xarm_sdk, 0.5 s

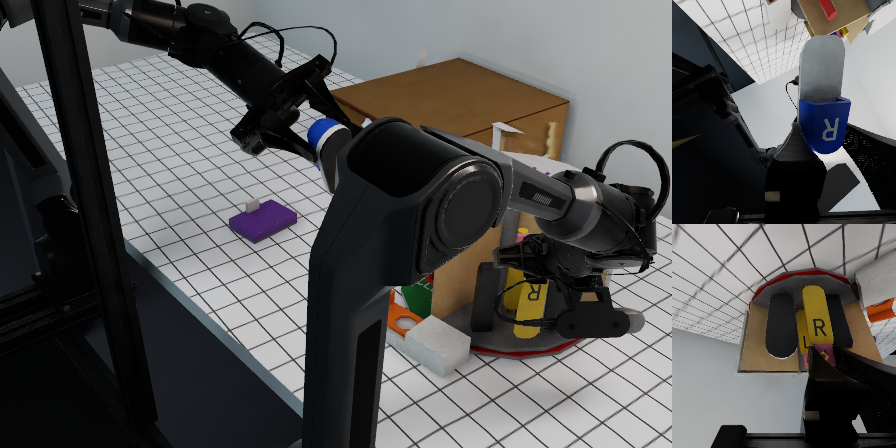R 391 -188 141, 39 60 -70, -83 56 1, 20. L 218 6 287, 19 -92 -33, 89 3 45, 46. Camera -207 -587 626, 51 68 -53, 80 -60 0
right.set_servo_cartesian([390.6, -188.3, 140.9, 179.1, 45.4, -124.4])
right.set_gripper_position(167)
left.set_servo_cartesian([218.2, 5.9, 286.9, 126.8, 56.2, 43.7])
left.set_gripper_position(391)

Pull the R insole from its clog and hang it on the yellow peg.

right.set_servo_cartesian([394.1, -182.2, 140.8, 179.4, 45.4, -124.3])
right.set_gripper_position(0)
left.set_servo_cartesian([218.3, 6.0, 287.0, 126.7, 56.2, 43.7])
left.set_gripper_position(0)
